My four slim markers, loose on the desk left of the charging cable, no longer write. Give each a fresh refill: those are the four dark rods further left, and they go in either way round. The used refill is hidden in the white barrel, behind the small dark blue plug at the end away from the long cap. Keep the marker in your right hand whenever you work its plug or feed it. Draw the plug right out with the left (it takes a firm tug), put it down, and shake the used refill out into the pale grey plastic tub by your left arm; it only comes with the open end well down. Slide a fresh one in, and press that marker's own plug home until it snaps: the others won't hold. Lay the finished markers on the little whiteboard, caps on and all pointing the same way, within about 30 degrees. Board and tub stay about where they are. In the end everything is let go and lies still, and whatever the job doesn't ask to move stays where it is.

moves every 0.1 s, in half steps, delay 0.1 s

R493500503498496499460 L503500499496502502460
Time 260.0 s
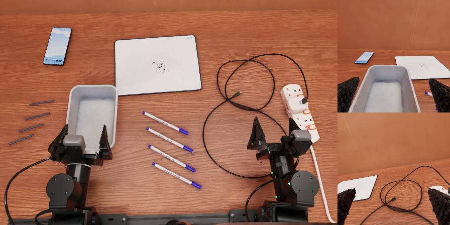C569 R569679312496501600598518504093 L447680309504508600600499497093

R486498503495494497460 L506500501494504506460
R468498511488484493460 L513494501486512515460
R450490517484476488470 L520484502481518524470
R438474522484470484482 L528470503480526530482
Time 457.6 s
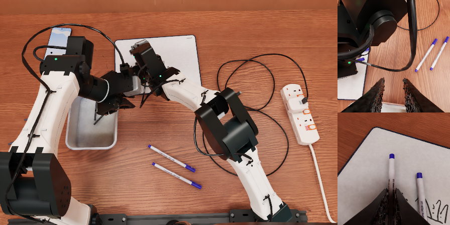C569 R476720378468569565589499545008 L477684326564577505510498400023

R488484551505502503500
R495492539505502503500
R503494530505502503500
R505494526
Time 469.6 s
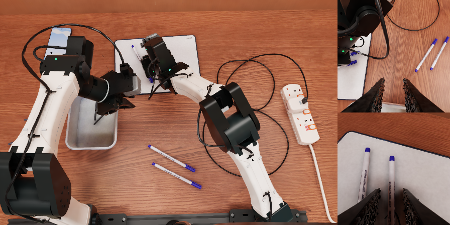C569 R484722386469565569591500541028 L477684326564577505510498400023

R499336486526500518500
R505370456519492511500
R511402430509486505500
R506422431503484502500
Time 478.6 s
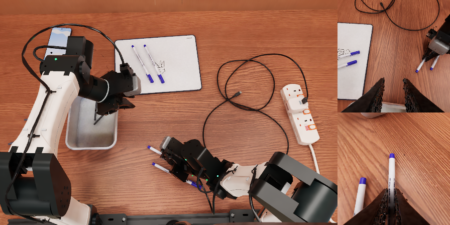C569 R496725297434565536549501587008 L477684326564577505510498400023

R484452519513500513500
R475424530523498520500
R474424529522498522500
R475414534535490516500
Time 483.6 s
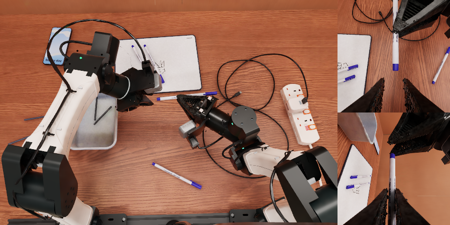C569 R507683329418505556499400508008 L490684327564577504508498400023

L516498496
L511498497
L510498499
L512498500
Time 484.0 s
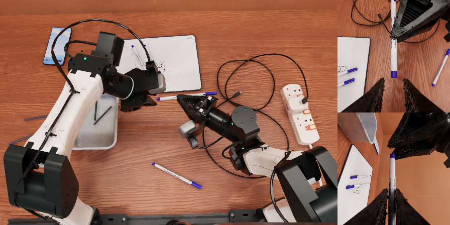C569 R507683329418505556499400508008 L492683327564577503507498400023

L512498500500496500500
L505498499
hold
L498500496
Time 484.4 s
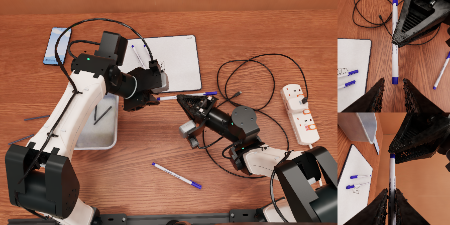C569 R507683329418505556499400508008 L494683328564576504508499400023

L498500496
L498500496
L499500495
L499500495
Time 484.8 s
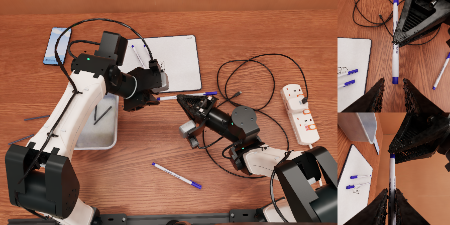C569 R507683329418505556499400508008 L494683328564577504509498400023

L499500495
L499500495
L499500495
L499500495
L499500495
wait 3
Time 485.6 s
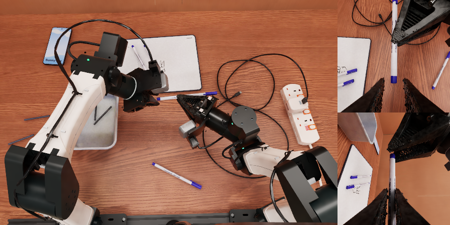C569 R507683329418505556499400508008 L494683327564577504509498400023

hold
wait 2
L500500500500500500495
L500500500500500500495
L500500500500500500490
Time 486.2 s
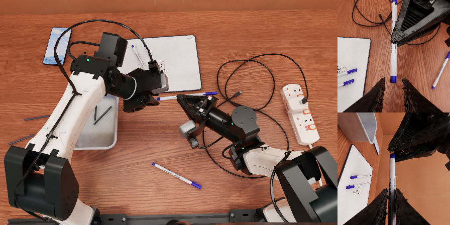C569 R507683329418505556499400508008 L494683327564577504509498400020

L499500502500500500491
L500500500500500500492
L500500500500500500494
L500500500498500499495
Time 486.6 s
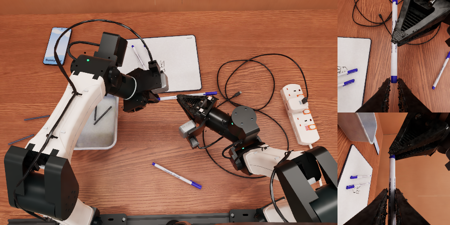C569 R507683329418505556499400508008 L494683327564577505509498400007

L500500500498502499495
L500500500498502499495
L500500500498502499495
L493498500498502499505
L486498501
L478498501
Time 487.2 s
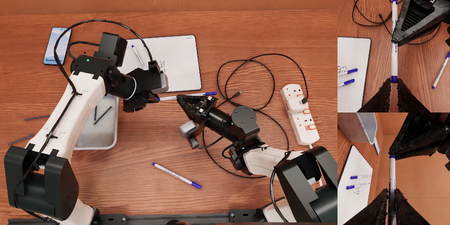C569 R507683328417505556499400508008 L494683327564577504509498400007

L472498500
R502500504 L464498502
R506502506 L457500505506502501500
R511504509500508500500 L452500506508502502500
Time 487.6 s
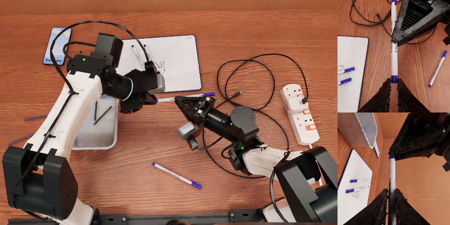C569 R505682327415505553499400508008 L492683326566575502508495400007

R514506511500510500500 L445502507507500504500
R516508512498510499500 L438504507506498506500
R520512517497512498500 L432508509507498509500
R524514519497514498500 L437510512509496512500
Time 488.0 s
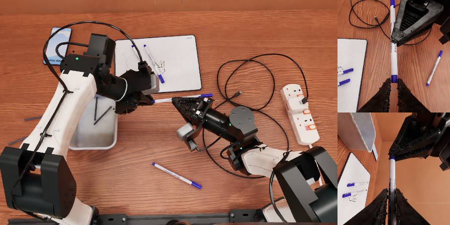C569 R503681326414503550500400506008 L490681324570572500506494400007

R529516522495518497500 L434512514510496515500
R531518523495518497500 L432514513508494518500
R532518524495520497500 L429514514506494517500
R535520528495522497500 L427516517508492518500
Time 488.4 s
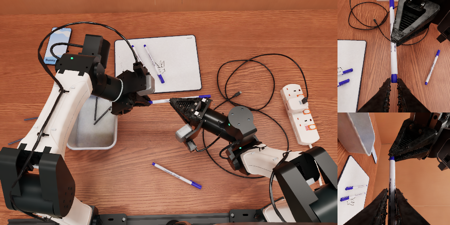C569 R502680325412502548500400505008 L488681324571570499504494400007

R536520529495522497500 L424516518509492520500
R525516517497516498500 L454512507507498516500
R507516500497504498500 L476506502504502509500
R497516489 L481502500504502505500
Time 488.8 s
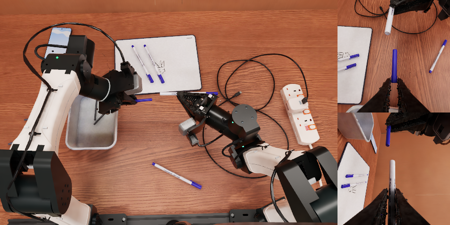C569 R507681330418504558500400506008 L479683326566575503509497400007

R494512487 L485498502
R493510489 L486498503
R493506491 L489498503
R495504492 L491498504
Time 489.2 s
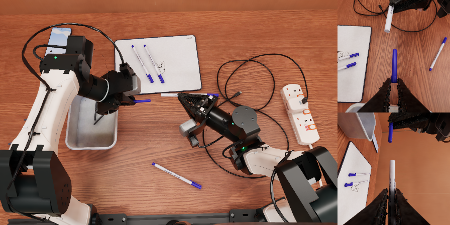C569 R508682330419504558499400507008 L478683325565576503508497400007

R496504495 L491498504
R496504495 L493498503
R498504496 L496498502
R497504498 L498496503
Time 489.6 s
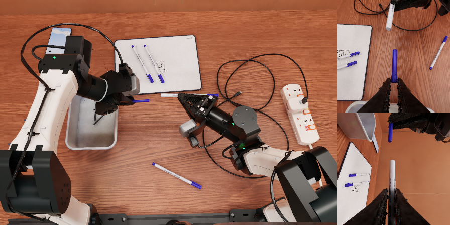C569 R507682329419505558499400507008 L477683326565576503508498400007

R498504499 L499496502
L499496502
L501496503
L501496503
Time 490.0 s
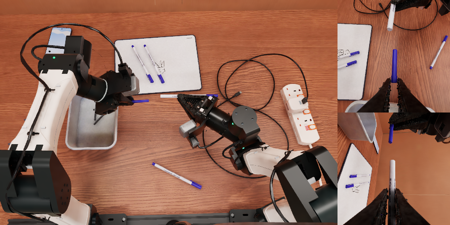C569 R507683329418505557499400507008 L477684326565576503508498400007

L501496503
L501496503
L501496503
hold
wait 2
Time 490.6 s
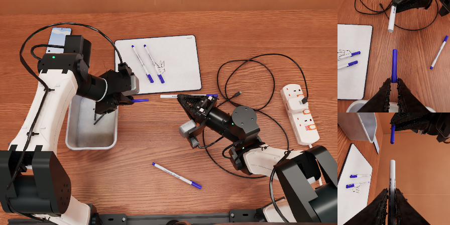C569 R507683329418505557499400507008 L477683326565576504508499400007

hold
L507506509
L513512517
L528528535498496499500
L539544551496494500500
L540552542488494500500
L543560542484492500500
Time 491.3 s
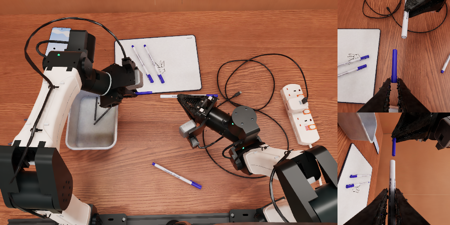C569 R507683329418505557499400507008 L480684332565575509509504400007

L545560550487492499500
L549562555488492497500
L550568553487490499500
L549570555487490499500
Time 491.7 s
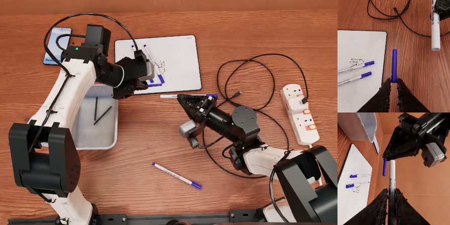C569 R507683329418505557499400507008 L486690341566575510511504401007

L550568553487490499500
L550570553487492499500
L552572554486492501500
L552572554488492500500
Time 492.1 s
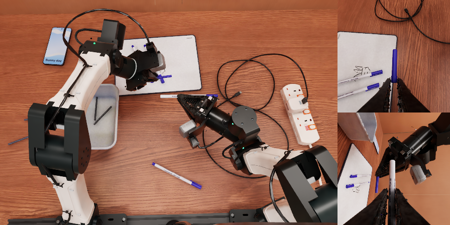C569 R507683329418505557499400507008 L494697352566574512515503401007

L552574554488490500500
L551576551488490500500
L547574546487492502500
L544576543487492502500
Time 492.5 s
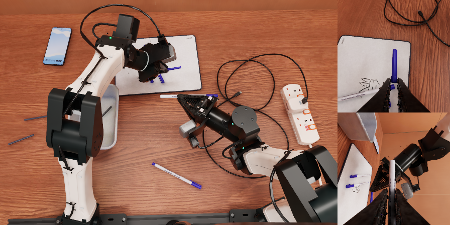C569 R507683329418505557499400507008 L501703362567573514518503402007

L542574539490492501500
L533566527490494501500
L523570512487496502500
L516572505489496503500
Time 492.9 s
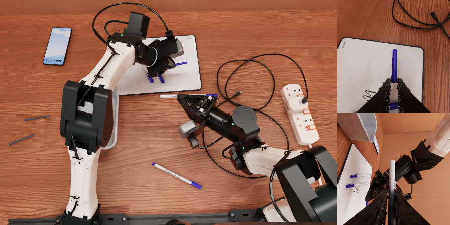C569 R507683329418505557499400507008 L506709369567573515521502402007

L513574501492498502500
L514568497491498504500
L511568490489500503500
L510570487489500503500
